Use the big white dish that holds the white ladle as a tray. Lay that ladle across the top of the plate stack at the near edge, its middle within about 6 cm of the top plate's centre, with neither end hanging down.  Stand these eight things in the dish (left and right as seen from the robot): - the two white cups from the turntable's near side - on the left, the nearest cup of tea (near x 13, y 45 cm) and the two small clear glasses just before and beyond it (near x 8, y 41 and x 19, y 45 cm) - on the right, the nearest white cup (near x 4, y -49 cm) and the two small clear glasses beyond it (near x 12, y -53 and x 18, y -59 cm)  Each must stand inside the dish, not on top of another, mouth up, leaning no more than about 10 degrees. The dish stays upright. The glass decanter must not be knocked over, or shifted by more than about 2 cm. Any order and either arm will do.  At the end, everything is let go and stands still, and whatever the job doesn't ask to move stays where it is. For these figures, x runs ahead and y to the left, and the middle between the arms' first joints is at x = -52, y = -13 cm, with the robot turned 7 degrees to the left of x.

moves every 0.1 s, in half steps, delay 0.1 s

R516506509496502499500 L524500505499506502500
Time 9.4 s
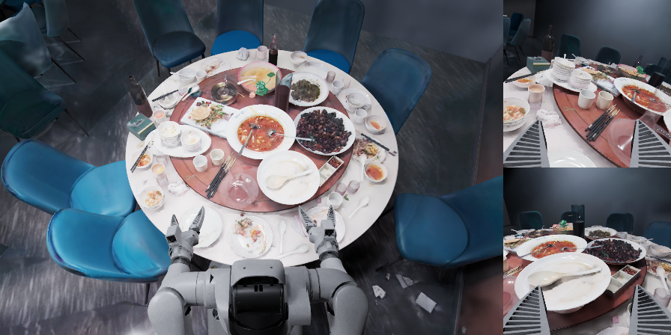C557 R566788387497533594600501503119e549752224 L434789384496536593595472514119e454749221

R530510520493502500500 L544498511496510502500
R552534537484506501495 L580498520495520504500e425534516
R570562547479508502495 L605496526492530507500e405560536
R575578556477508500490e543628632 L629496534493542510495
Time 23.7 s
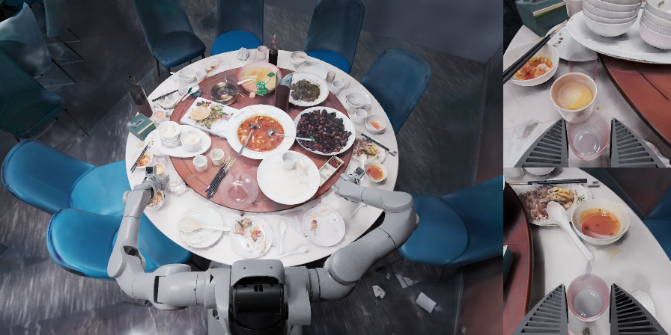C557 R634843443545578543569501428060e620725341 L382843456494574567600500509060e387752320

R497500500500500500495 L501476498500500500495
R497500500500500500505 L500450500500500500505
L499412502
L500388500
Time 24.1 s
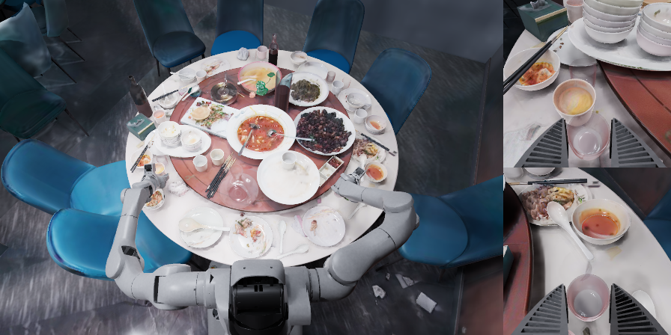C557 R634843443545578543569501428060e620725341 L382836456494574566600499510060e386751319

L515388504502508501500
L534404505500514503500
L570410510500520500500
L600408513502522501500
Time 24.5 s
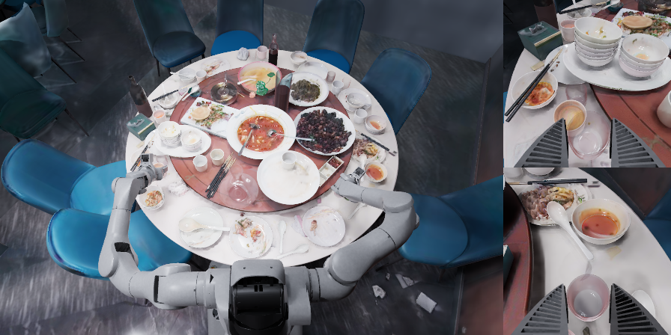C557 R634843443545578543569500428060e620725341 L388816456498575567600500503060e383745320

Re497488508 L619418514502524501500
Re497486508 L632430514500524500500e509480542
L636434515501522498500e512482547
L628432519504520501500
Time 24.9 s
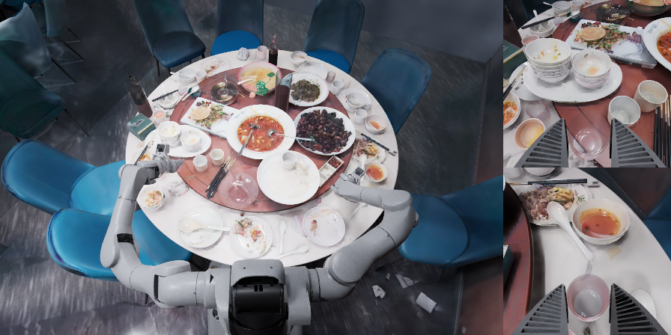C557 R634843443545578543569500428060e619724342 L412802458509575565599499487060e385742326

L635442516503522500500
L646448512501522498500
L646450512503520500500
L643454512503520500500
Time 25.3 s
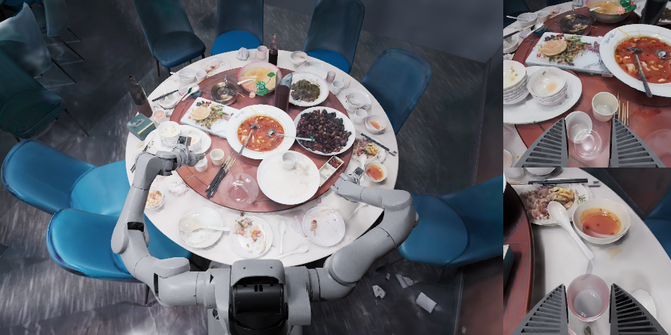C557 R634843443545578543569501428060e619724342 L440793460518575564596499473060e391741338

L643458510503520500500e539474562
L642460511503520500500e543472562
Re497488508 L643460512503518500500
Re497488508 L646464509504516498500
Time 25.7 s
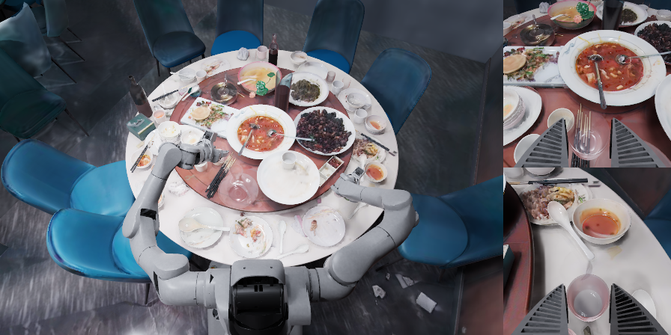C557 R634843443545578544569501428060e619723342 L472787461527575560591500458060e401738351

L650476503502518497500
L653486500501518498500e562466554
L651490498501516498500e562460551
L644484501502516497500
